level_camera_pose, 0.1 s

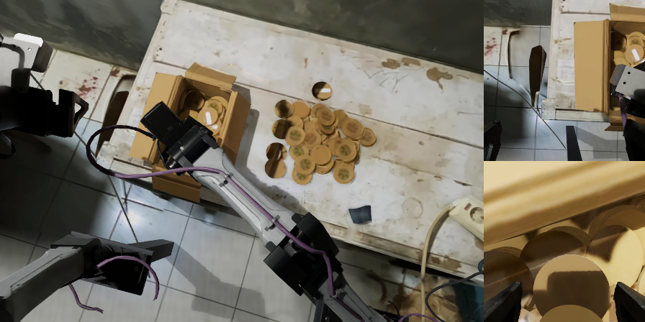R -143 732 204, -21 92 33, 57 -15 80, 65. L -312 476 205, 12 88 47, 97 -1 -24, 90. Camera 787, -1 98 21, 100 1 0
R464683301479592533557485580065 L422619301512588547597499476090

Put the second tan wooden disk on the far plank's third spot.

R465684301480592532557484580065
